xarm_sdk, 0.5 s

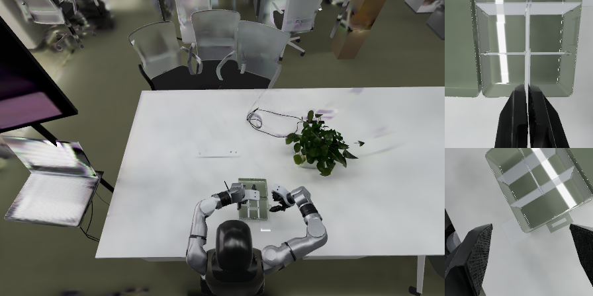R 262 -202 148, 1 57 -82, 82 -48 -32, 64. L 292 -71 102, -2 -25 -97, -100 7 0, 1. Camera -89 29 1192, 55 1 -83, 0 -100 -2
right.set_servo_cartesian([262.4, -202.0, 148.3, -158.9, -28.0, 49.0])
right.set_gripper_position(663)
left.set_servo_cartesian([292.0, -70.6, 101.9, 179.7, -14.7, -93.8])
left.set_gripper_position(6)

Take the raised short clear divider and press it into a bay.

right.set_servo_cartesian([262.4, -202.0, 148.3, -158.9, -28.1, 49.1])
right.set_gripper_position(669)
left.set_servo_cartesian([287.0, -71.4, 97.8, 178.9, -16.8, -93.8])
left.set_gripper_position(0)
